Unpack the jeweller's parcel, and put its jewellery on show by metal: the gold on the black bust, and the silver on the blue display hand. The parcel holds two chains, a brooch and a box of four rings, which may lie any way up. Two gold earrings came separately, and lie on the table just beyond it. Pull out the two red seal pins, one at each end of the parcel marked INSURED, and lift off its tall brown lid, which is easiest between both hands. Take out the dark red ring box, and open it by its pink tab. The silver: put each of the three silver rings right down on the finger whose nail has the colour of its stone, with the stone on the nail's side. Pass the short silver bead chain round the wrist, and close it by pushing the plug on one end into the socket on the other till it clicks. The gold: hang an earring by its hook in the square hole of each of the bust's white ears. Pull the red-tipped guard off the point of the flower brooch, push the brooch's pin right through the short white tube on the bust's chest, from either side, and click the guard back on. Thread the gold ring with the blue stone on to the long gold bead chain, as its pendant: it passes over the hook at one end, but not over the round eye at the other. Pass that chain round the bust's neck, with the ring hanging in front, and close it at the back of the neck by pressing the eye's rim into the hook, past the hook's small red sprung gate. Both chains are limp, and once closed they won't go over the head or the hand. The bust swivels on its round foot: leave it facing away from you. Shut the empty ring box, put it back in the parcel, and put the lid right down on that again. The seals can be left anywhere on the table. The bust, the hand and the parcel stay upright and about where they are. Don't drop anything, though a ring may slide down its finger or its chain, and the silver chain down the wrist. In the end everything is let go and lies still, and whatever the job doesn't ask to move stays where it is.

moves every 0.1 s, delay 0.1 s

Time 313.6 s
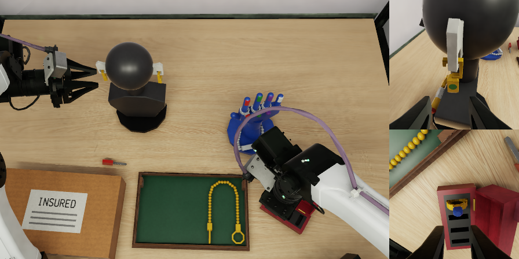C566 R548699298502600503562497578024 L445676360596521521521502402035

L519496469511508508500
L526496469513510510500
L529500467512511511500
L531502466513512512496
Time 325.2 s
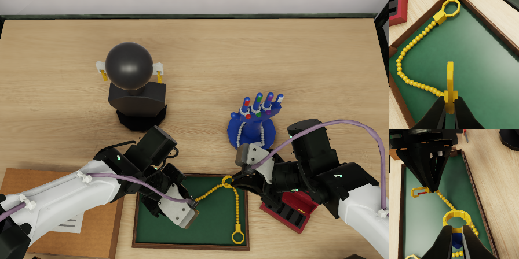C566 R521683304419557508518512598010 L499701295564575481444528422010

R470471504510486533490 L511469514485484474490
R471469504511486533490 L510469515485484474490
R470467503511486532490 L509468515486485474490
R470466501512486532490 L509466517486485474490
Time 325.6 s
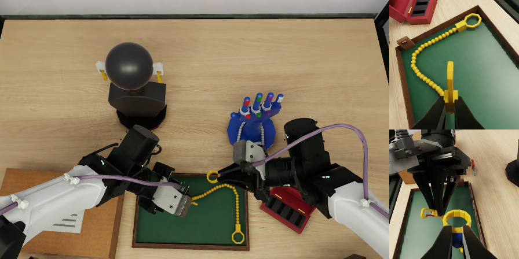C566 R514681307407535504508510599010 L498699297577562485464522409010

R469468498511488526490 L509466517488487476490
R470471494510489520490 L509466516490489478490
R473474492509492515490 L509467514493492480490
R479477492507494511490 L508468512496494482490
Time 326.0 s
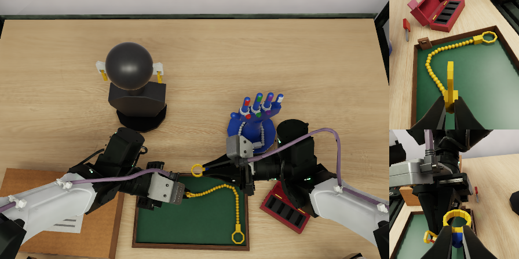C566 R505677308402518498499505600010 L499697299586550490481514403010

R487482493505496508490 L507471510498497485490
R493487495504497506490 L506471512497495484490
R497490496503498504490 L504471513496493483490
R498492496503498503490 L502473512495493483490
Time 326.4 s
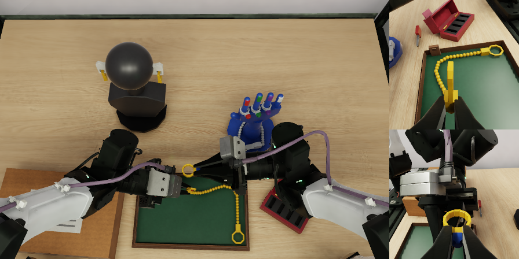C566 R502675308401514497497503600010 L499695301590543494488510401010

R498493496502498503490 L502473513494492482490
R498493496502498503490 L503471515494492481490
R498494496502498502490 L503473514494492482490
R499497496 L503476512497495485490
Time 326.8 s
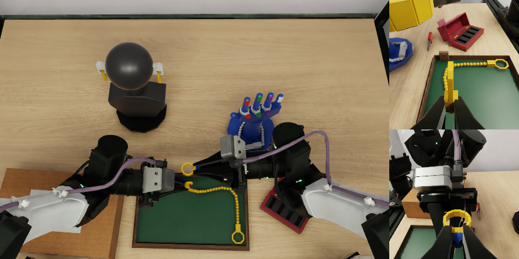C566 R502673308401512497497501600010 L498693303594533502502500400010

R500499496 L504476510500498488490
R500500497 L504478509503500491490
R500500497 L503482507504501493490
R500500498 L502485506504502494490
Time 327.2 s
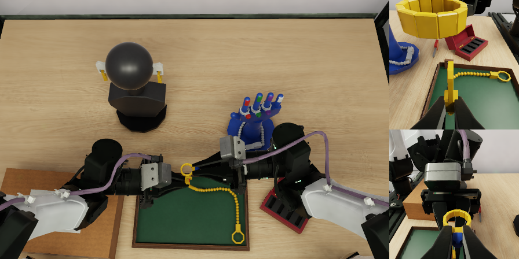C566 R502673307401512496496500600010 L499690304596528504505497400010

L502486506504502494490
L502488505503502495490
L503490504503502496490
L503492503502501498490
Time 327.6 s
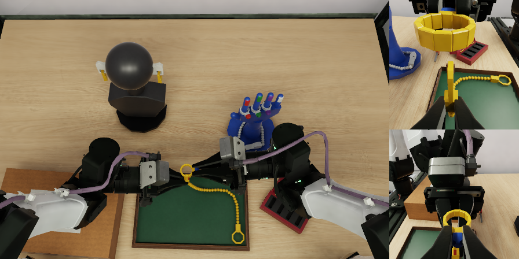C566 R502673307401512495495501600010 L498689305597525504505498400010

L502494503
L502496503
L501498503
L501499502
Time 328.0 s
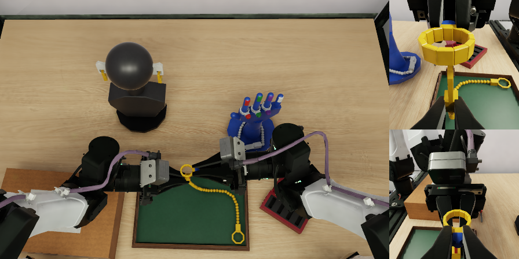C566 R502673307401512495495501600010 L499687305597523503504500400010

hold
hold
hold
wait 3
R501505500
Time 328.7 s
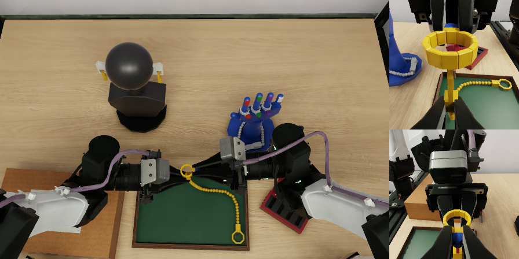C566 R502673307401512495495501600010 L499687305597523503504500400010

R503509500500501498490
R503513500500501497490
R502514502501501497490
R501514503501500497490
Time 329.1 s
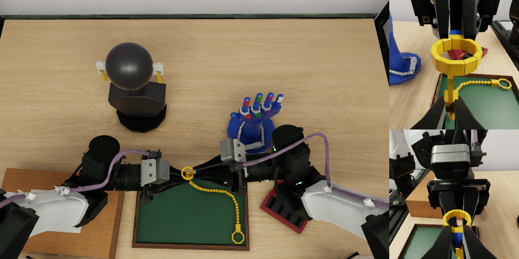C566 R502675306401513495495502600010 L499687305597523503504499400010

R501512503
R501514504
R501515504500501497490
R501516504500501497490
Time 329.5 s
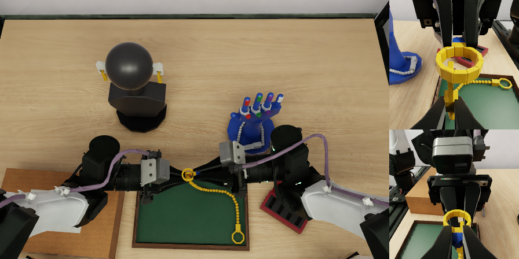C566 R502677306401515494494501600010 L499687306597523504504499400010

R501516503500501497490
R501514503
R501513503
R501510503
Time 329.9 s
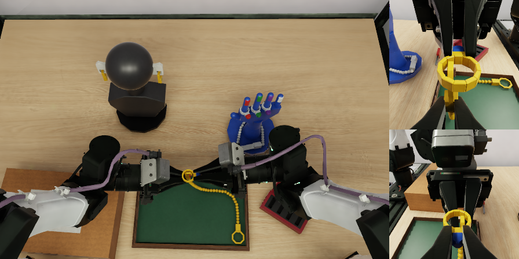C566 R502678306401516494494501600010 L499688306597524504504499400010

R501509504
R501509504
R501509504
R501507503
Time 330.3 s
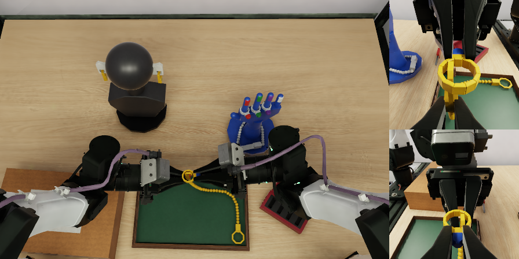C566 R502680306402517494494501600010 L499688306597524504504499400010

R501504503
hold
hold
hold
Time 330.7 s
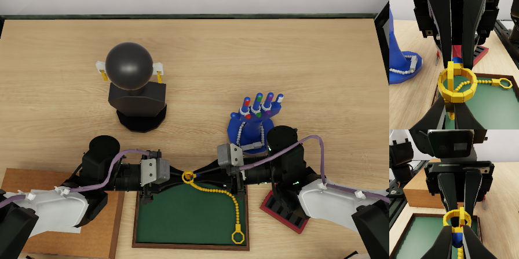C566 R502681306402518494494502600010 L499687306597524504504499400010

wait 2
R500499501500500500517
R500499501500500500517
R500499501500500500516
hold
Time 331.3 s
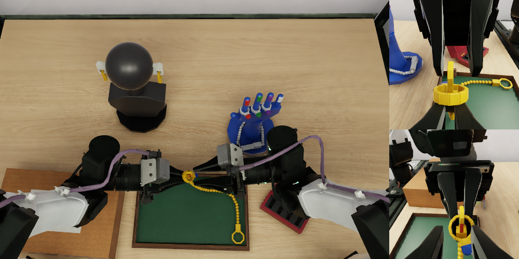C566 R502681306402518494495502600026 L499687306597523504504499400010

hold
hold
R499495502501500493500
R498491502502500486500
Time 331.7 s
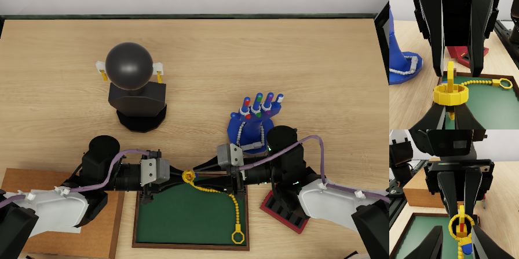C566 R502682306402519494495503600027 L499687306597523504504499400010

R496487503503500479500
R497486500503500476500
R496500494499499478495
R497515489495499482495
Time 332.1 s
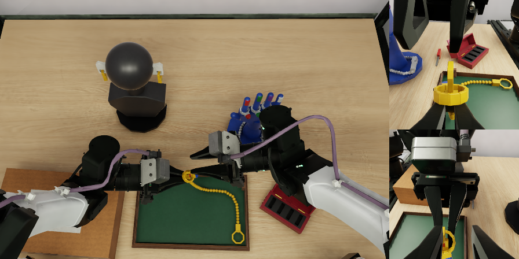C566 R500673311405532498496495600026 L499687306597523504504500400010

R497521487494500487500
R494515490496500491500
R493507495499499495500
R494503497
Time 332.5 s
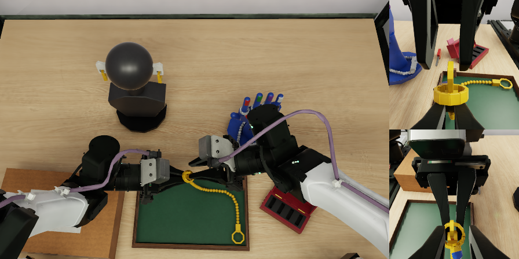C566 R500679308411545496496501600022 L499687306597523504504500400010

R495499499
R496497498
R495496498
R495496498
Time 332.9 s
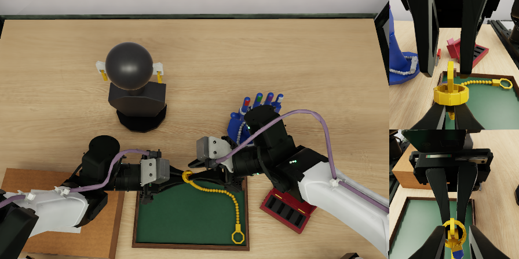C566 R500679308411546496497501600022 L499687306597523504504500400010

R495496498
R497498498
hold
hold
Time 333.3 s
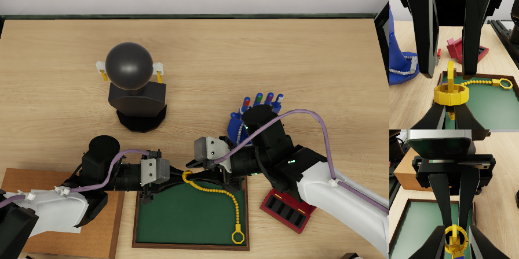C566 R499678308411545496495500600022 L499687306597523504504500400010

hold
R500500500500500501478
R500500500500500501478
R500500500500500501489
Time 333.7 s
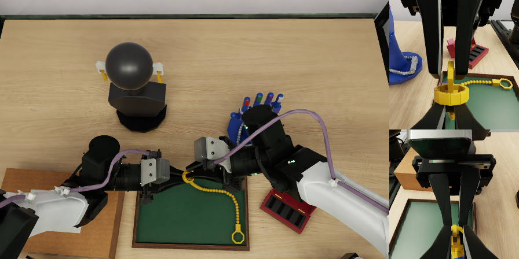C566 R499678307411545495495501600003 L499687306597523505505500400010

hold
hold
hold
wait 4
L500500499500501499540
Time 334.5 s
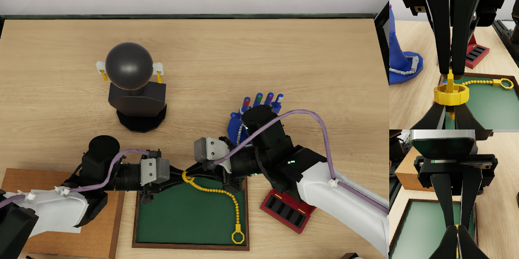C566 R499678307411545495495500600003 L499687306597523505505500400010

L500499499500501499540
L500500499500501499536
R501502498 L500502499499500500505
R502503497497500498498 L499503499
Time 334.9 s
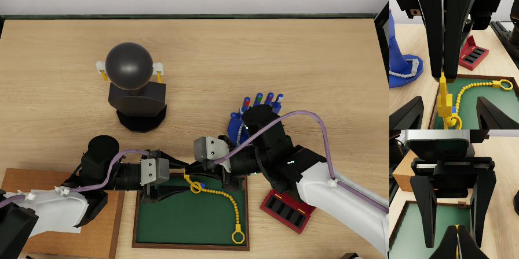C566 R498678308410544496495498600003 L499686306597522504504501400050

R502503497497500498498 L499504499
R502503498497500498498 L499504499
R501502498 L499504499
R501502498 L499504499
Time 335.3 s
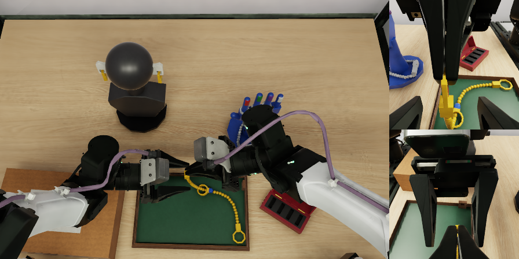C566 R498678308411544496495499600003 L499686306598522504504502400051

L499504499
L499504499
L499504499
R499498501 L499503499
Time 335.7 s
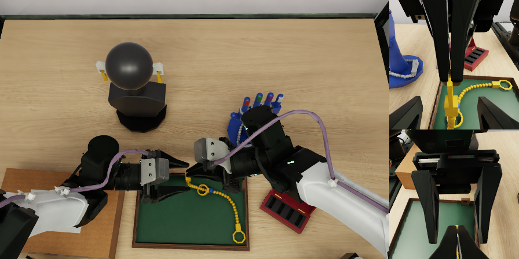C566 R499679307411546495495501600003 L499686306598522504504501400051

R499497501 L499503500
R499497502 L500502500
R499497502 L500502501
R499497502
R499498501
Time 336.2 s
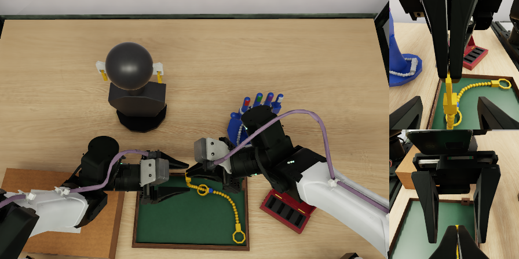C566 R499679307411546495495501600003 L499687305597522504504500400051

hold
hold
hold
L500500501500500501460
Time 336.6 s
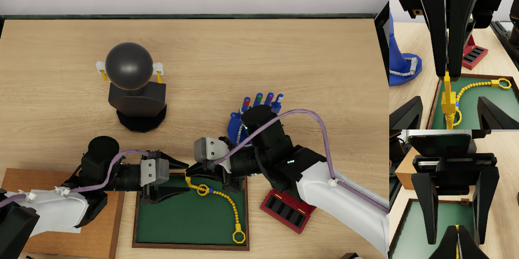C566 R499679307411545495495501600003 L499687305597522504504500400051

L500500500500500501460
L500500501500500500462
L500498501501500500487
L500498500501501500490
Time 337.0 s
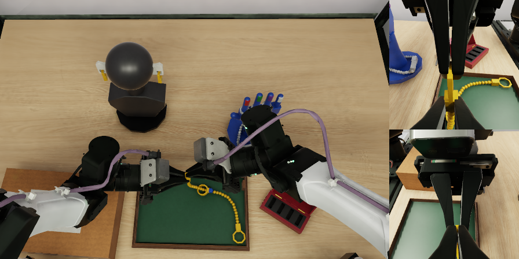C566 R499679307411545494494502600003 L499687306597523504504499400010

L500498500501501500491
L500498500501501500491
L500498500
R500498501 L500498500
R500498501 L501498500
R500498501 L500498500
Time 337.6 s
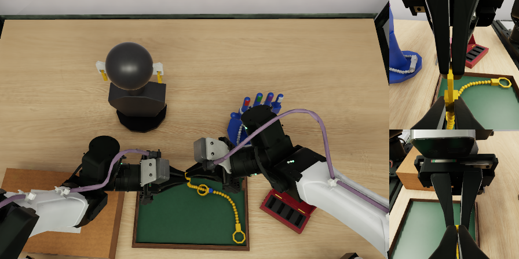C566 R499679307411546494494502600003 L499688306597524504504499400010

L500498500
L500498500
L501498500
L501498500
